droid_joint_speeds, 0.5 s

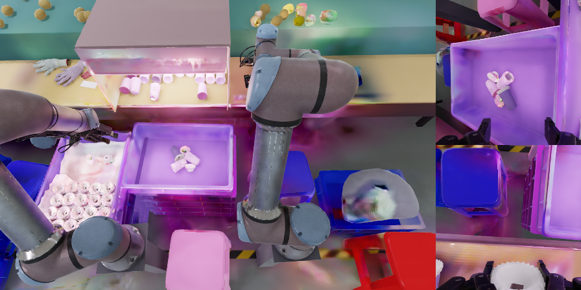R joints 82 -60 92 -121 -90 -7, 654 -262 75, 0 0 -100, 1 100 0, 56. L joints 108 -61 115 -134 -128 24, 477 427 0, 5 -63 -77, 5 78 -63, 68. Camera -150 -45 937, 51 -1 -86, -6 -100 -2

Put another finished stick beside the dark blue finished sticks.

[0.00, 0.08, 0.04, -0.13, 0.00, 0.01, 0.82, -0.37, 0.04, 0.36, -0.76, 0.24, -1.43, 0.17]
